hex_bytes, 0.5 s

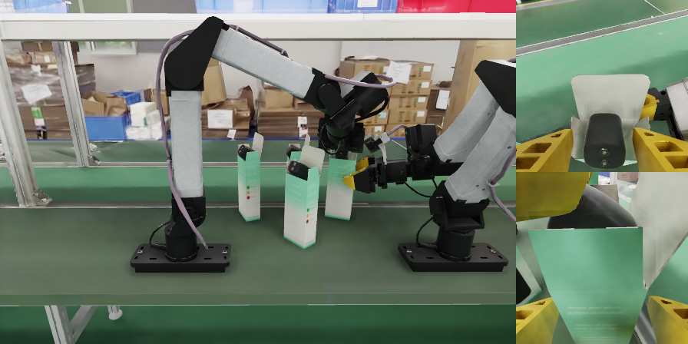R 237 300 788, -91 23 34, 35 0 94, 69. L 207 217 784, 26 52 81, 95 0 -31, 44. Camera 420, 0 35 94, 100 0 0

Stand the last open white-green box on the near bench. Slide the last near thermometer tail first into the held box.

86C8456BC7CB82F79241692C8196B37F18077E6891
